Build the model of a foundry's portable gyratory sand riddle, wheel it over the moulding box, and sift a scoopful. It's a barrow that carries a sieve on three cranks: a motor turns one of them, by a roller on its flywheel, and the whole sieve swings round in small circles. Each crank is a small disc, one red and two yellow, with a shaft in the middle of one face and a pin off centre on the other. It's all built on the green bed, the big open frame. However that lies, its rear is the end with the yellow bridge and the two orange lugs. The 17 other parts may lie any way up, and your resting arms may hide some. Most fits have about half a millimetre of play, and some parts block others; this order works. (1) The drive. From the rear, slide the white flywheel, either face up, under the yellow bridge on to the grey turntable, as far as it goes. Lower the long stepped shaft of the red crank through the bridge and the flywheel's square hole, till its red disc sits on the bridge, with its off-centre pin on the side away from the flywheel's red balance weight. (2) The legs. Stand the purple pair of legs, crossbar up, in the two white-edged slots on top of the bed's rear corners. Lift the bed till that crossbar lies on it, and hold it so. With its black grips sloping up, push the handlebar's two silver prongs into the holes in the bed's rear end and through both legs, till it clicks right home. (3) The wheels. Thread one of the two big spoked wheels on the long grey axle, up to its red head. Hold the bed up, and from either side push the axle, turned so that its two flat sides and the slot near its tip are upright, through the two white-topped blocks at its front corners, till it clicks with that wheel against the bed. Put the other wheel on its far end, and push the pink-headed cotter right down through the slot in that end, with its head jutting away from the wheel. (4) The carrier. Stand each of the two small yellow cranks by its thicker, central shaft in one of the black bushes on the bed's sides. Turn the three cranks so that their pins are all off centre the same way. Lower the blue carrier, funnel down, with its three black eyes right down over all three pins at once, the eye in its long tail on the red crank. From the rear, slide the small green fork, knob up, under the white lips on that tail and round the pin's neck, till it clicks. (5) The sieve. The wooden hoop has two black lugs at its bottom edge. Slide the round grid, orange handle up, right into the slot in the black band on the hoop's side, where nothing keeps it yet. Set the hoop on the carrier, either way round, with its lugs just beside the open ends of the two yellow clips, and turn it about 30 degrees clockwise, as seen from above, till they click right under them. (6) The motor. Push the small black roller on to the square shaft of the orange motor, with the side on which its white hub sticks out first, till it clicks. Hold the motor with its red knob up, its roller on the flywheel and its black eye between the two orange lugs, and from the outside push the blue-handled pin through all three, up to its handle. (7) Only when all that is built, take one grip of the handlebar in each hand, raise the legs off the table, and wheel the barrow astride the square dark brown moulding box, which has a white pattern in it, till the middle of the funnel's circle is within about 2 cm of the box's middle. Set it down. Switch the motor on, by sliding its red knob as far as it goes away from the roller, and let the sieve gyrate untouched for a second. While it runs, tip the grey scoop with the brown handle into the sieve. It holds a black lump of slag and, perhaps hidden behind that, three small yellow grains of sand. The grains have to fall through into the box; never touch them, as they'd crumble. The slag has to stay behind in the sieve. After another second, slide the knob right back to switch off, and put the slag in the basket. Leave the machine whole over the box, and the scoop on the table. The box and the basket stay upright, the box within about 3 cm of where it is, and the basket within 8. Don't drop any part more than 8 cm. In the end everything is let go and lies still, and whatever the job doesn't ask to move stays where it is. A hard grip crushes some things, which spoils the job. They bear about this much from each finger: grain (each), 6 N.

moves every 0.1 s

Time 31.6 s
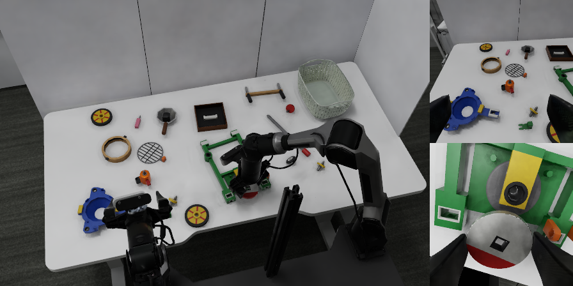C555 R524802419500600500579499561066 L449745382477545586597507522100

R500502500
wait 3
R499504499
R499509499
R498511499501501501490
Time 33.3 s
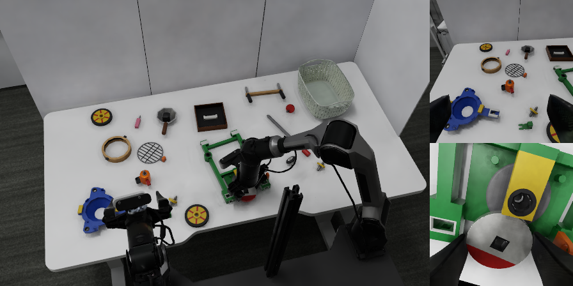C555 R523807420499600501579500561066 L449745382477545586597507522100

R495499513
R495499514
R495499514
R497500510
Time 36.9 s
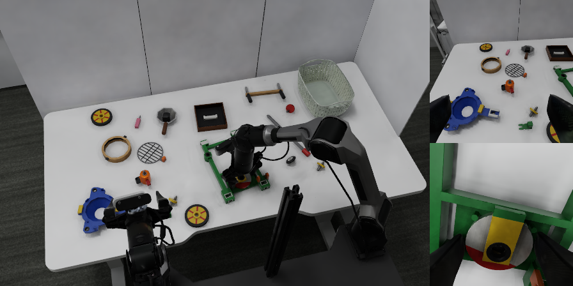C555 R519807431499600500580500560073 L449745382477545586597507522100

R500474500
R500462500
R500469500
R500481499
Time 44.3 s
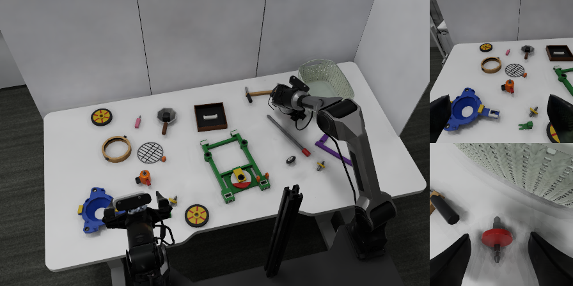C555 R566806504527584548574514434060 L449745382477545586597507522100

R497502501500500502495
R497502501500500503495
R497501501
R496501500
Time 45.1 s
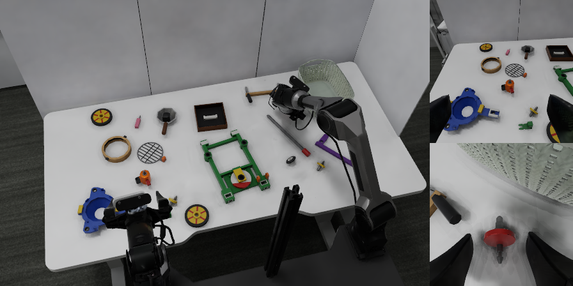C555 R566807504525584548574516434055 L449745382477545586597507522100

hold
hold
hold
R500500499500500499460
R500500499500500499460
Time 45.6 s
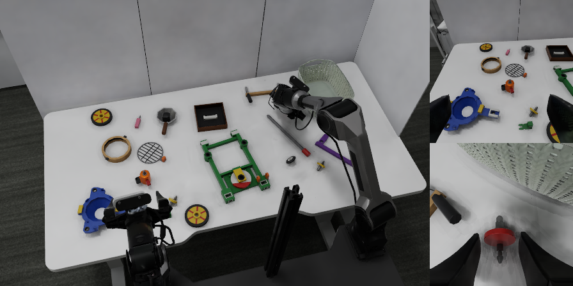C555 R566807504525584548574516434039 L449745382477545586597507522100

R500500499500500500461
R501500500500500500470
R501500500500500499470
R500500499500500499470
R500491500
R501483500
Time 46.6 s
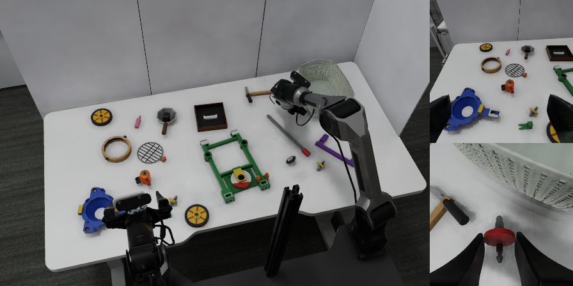C555 R566801504525584548574515434031 L449745382477545586597507522100

R500488501
R500491501
R499491501
R500491501
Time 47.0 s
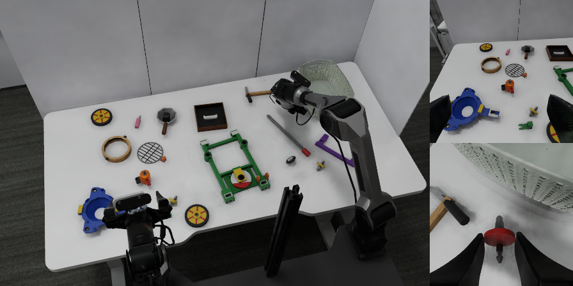C555 R566800504525584548574515434031 L449745382477545586597507522100

R499492501
R499494501
R499497501
hold
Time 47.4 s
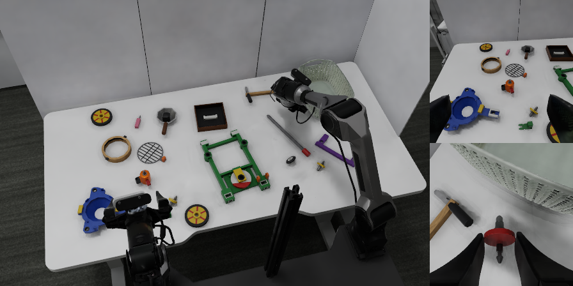C555 R566798504525584548574516434031 L449745382477545586597507522100

hold
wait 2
R495499495499493496490
R490497491498486492490
R487496487498481489490
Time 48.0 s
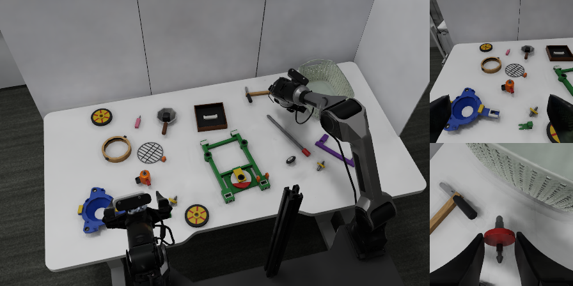C555 R563797503524584549579512440031 L449745382477545586597507522100

R487497486498479486490
R488497486498478486490
R487497487497478486490
R487497487497478486490
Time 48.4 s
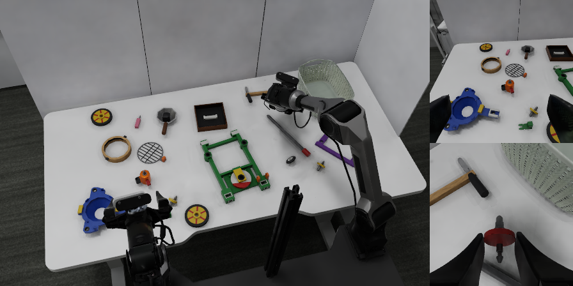C555 R558795498523582552592499461031 L449745382477545586597507522100

R487497488498477486490
R488497487498478485490
R488497487498478485490
R487497487498478486490
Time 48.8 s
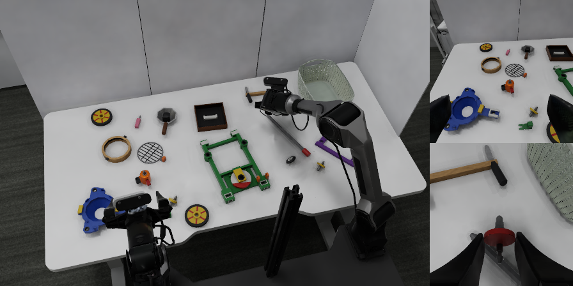C555 R553794494522580556598485484031 L449745382477545586597507522100

R488497486497478486490
R488497487497478486490
R488497487498478486490
R488497486498478485490
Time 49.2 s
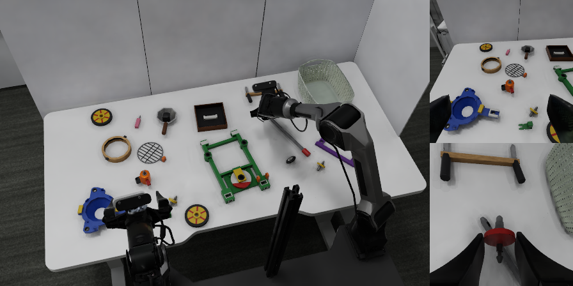C555 R548792490519579558595471509031 L449745382477545586597507522100

R488498486498478485490
R488498487498478485490
R488497487498478486490
R489497487497478486490
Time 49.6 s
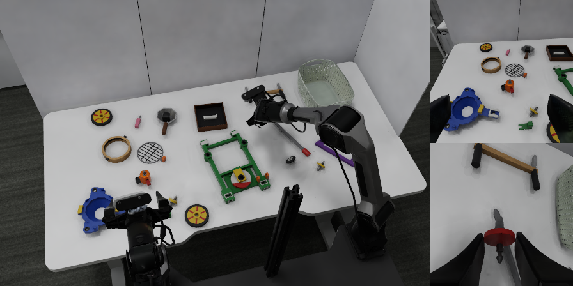C555 R543790485516578560585458532031 L449745382477545586597507522100

R489497486497478486490
R488497486498478486490
R487498485498479486490
R487499486497479486490
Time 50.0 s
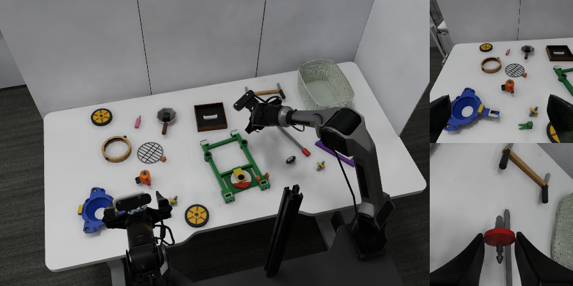C555 R538788481512578561568449553031 L449745382477545586597507522100

R488498486497479485490
R489498486497479485490
R488498486497479486490
R488498485498480487490
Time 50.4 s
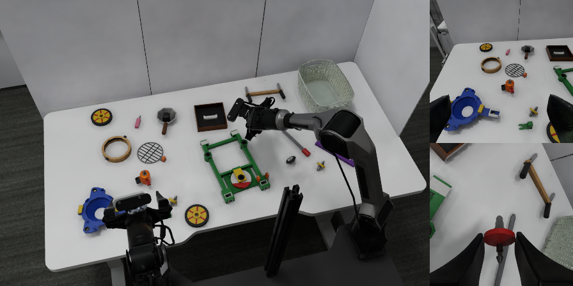C555 R533787477509578561544441568031 L449745382477545586597507522100

R489498485498480488490
R490499485498480488490
R491501484497480487490
R492502483497479486490
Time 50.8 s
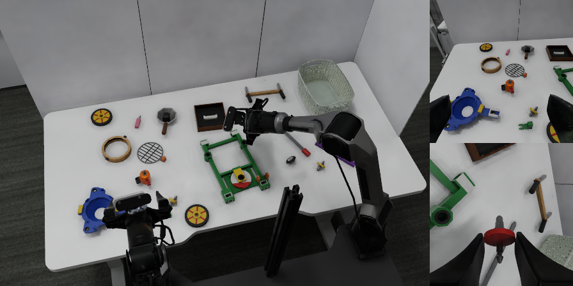C555 R529785472505579562518439577031 L449745382477545586597507522100

R492503482497479486490
R494504482498480486490
R495505482498480487490
R496506481498480487490
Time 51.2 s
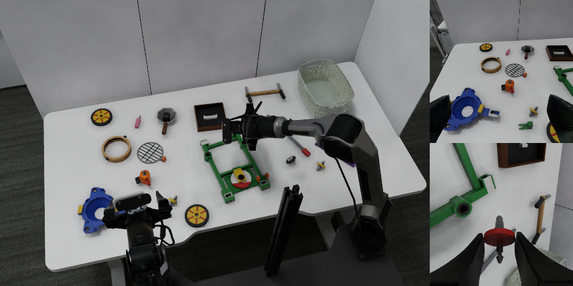C555 R526785467502579561491440579031 L449745382477545586597507522100

R496506481498479486490
R496506480498479487490
R496507480498479487490
R496508480499479488490
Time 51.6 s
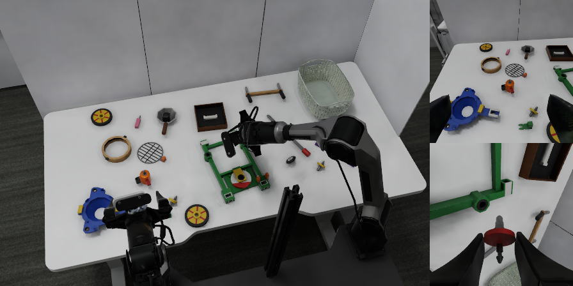C555 R525786461501580560463445575031 L449745382477545586597507522100

R496508480499479488490
R496508480499478488490
R495507481499477488490
R495507481499477487490
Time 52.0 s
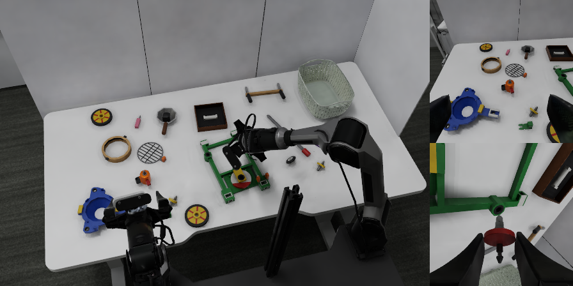C555 R524787454499581558439453564031 L449745382477545586597507522100

R495507481499477488490
R495508480499478488490
R496508479499478488490
R496509479499478488490
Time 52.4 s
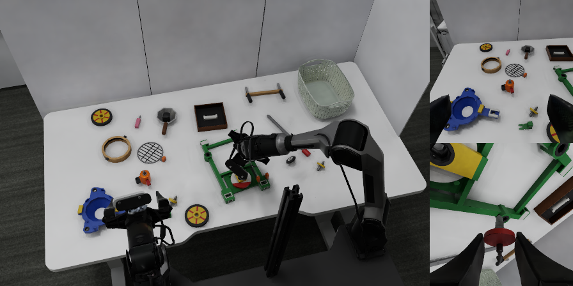C555 R523788449497582557422462549031 L449745382477545586597507522100

R496509479498478488490
R496509479498478488490
R496509479498478488490
R496509479498478488490
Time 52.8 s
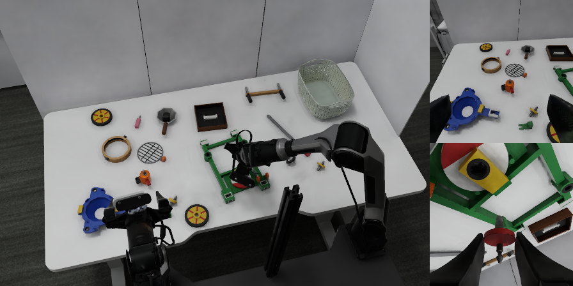C555 R521790443495583555407475529031 L449745382477545586597507522100

R496509479498478488490
R496508480498480488490
R498508482499483490490
R499507485499486491490
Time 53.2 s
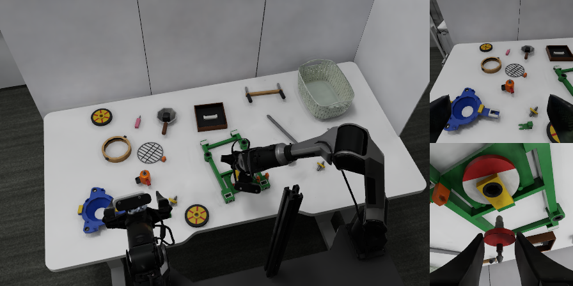C555 R519791437493585553401489504031 L449745382477545586597507522100

R500507490499491494490
R501507492499492495490
R502507491499492494490
R502507490498491493490
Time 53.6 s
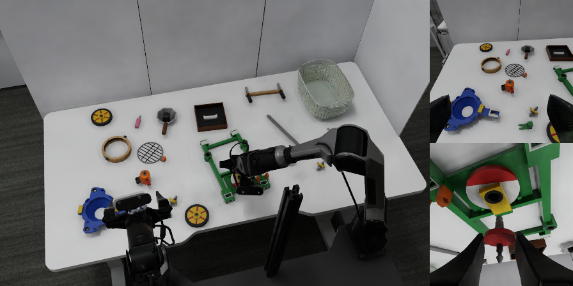C555 R518791434492585552400494494031 L449745382477545586597507522100

R502508489498490493490
R503508491499492494490
R504507495499496496490
R504506497499499497490
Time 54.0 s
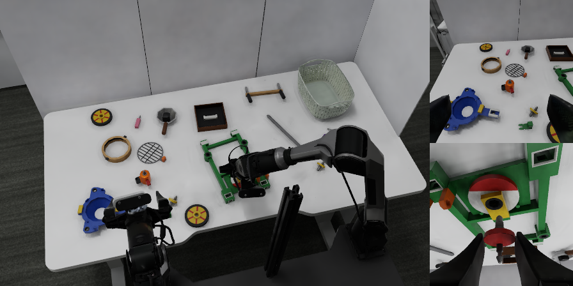C555 R518792432491586550401498486031 L449745382477545586597507522100

R505506498
R505506498
R504506499
R504505499
R503504499
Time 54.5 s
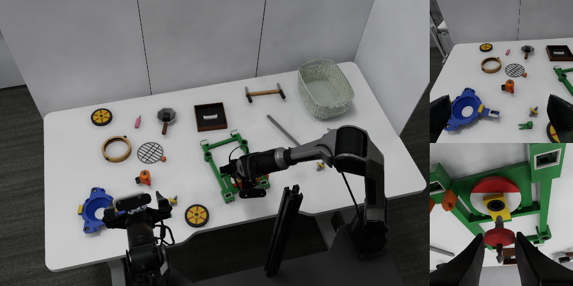C555 R518792432492586550401499486031 L449745382477545586597507522100

R502504499
R502503500
R501502500
R501502500
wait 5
R500502501
R500504502
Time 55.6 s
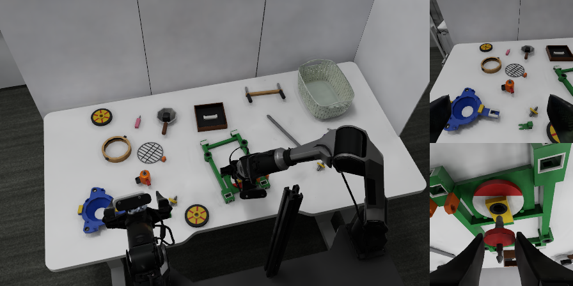C555 R519793431493587549401500486031 L449745382477545586597507522100

R501505503499499500490
R500505503
R498503503
R497502502
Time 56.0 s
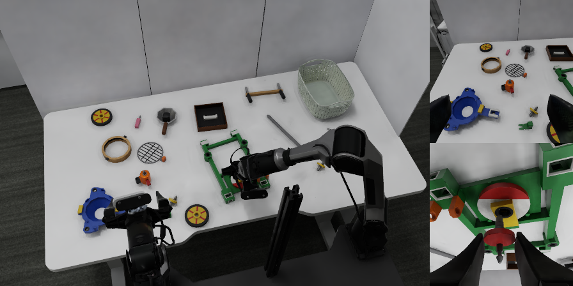C555 R520795432495587549401502487031 L449745382477545586597507522100

R496501501
R496500501
R496500501
R496500501
R497500501
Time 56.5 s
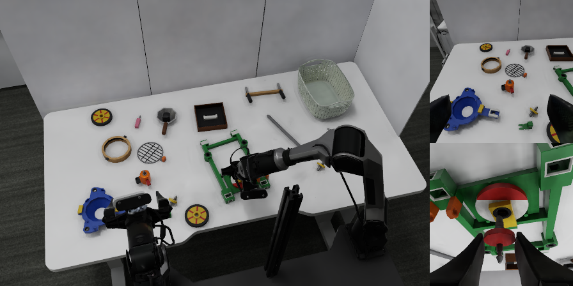C555 R520795432494587549401501487031 L449745382477545586597507522100

R498499501
hold
hold
hold
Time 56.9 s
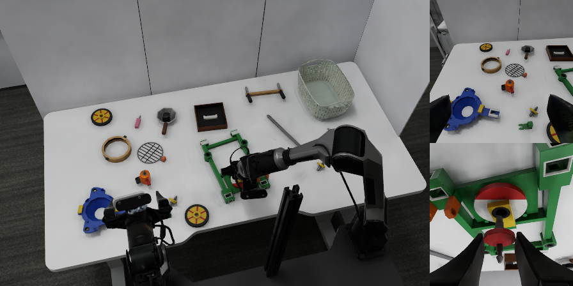C555 R520795432493587548401500486031 L449745382477545586597507522100

R499500500
R499501500
R499502500
R498503500
R499503500
R499502500
R499502500
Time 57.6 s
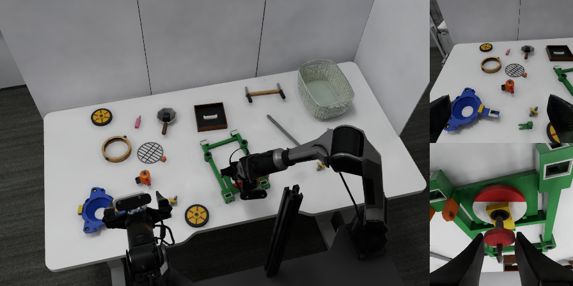C555 R519796432493587548401501485031 L449745382477545586597507522100

R499502500
R500502500
hold
hold
